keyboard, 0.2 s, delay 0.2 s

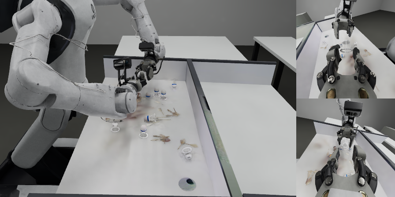R -41 446 1012, 22 0 98, 94 -26 -21, 40. L -27 466 1078, -26 15 -95, -95 13 28, 38. Camera 653, 0 48 88, 100 0 0

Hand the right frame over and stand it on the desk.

R> w1 x1 L> x38
